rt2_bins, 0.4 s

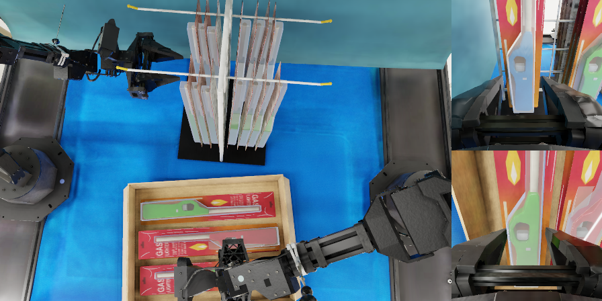R -192 -46 45, -1 -1 -100, 99 12 -1, 50. L 263 120 152, -1 -100 1, -100 1 1, 49. Camera -141 -16 916, 27 1 -96, 6 -100 1

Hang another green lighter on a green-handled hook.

0 128 128 123 128 128 128 73 128 128 128 128 128 128 74
